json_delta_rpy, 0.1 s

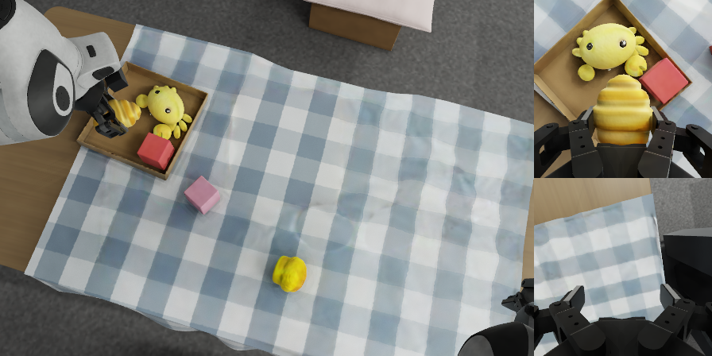R 349 -338 244, 0 0 -100, -97 24 0, 85. L 595 341 116, 12 -13 -98, -78 -62 -2, 56. Camera 267 -35 903, 33 8 -94, 24 -97 0

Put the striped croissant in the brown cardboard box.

{"left": {"position": {"x": 0.3, "y": 0.9, "z": -1.7}, "grip": 0.18}}
